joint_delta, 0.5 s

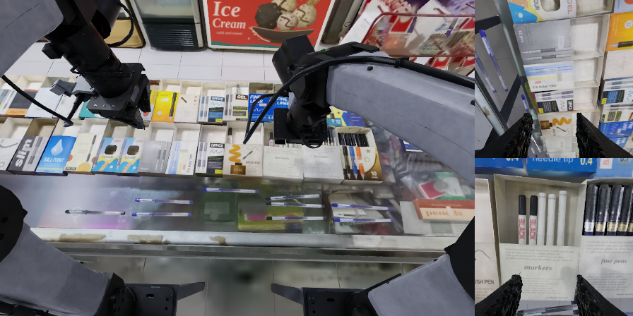R joints 22 102 76 -54 6 22, 342 -114 95, 18 -4 -98, -3 -100 4, 47. L joints -1 104 97 -82 8 -84, 337 203 179, 1 -13 -99, 99 -14 3, 39. Camera 57 7 558, 45 1 -89, 2 -100 0

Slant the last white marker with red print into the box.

R508471525464486508501 L500500500500500500501
